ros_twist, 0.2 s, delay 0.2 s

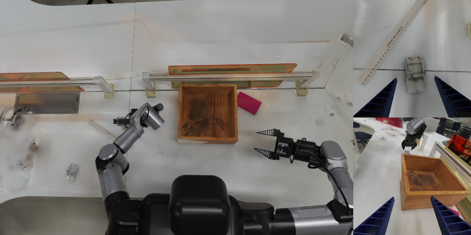R 312 -302 233, 25 91 -34, 96 -17 24, 71. L 432 337 54, 4 59 -81, 99 8 11, 76. Camera 139 -10 1406, 24 6 -97, 1 -100 -6

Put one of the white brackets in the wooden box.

right_twist: {linear: {x: 0.000, y: 0.000, z: 0.000}, angular: {x: 0.00, y: 0.00, z: 0.00}}
right_gripper: {position: 0.072}
left_twist: {linear: {x: 0.003, y: 0.019, z: -0.038}, angular: {x: 0.00, y: 0.00, z: 0.00}}
left_gripper: {position: 0.076}
